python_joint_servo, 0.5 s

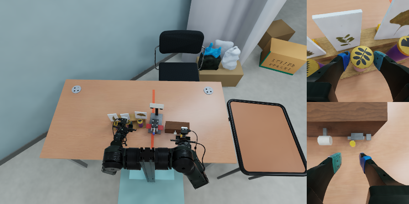R joints -19 29 -12 97 31 -17 -33, 236 -219 75, 58 -3 -82, -7 -100 -1, 29. L joints 1 -18 10 72 -17 -4 12, 349 176 82, 81 -14 -56, -17 -99 1, 40. Camera -179 -37 1311, 50 2 -87, 1 -100 -1
right.servo_j([-0.330, 0.505, -0.205, 1.688, 0.538, -0.292, -0.576])
right.gripper.move(0.029)
left.servo_j([0.011, -0.310, 0.179, 1.261, -0.291, -0.076, 0.214])
left.gripper.move(0.040)

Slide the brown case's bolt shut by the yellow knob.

right.servo_j([-0.208, 0.465, -0.240, 1.474, 0.538, -0.213, -0.501])
left.servo_j([0.017, -0.311, 0.180, 1.260, -0.287, -0.076, 0.209])
left.gripper.move(0.056)
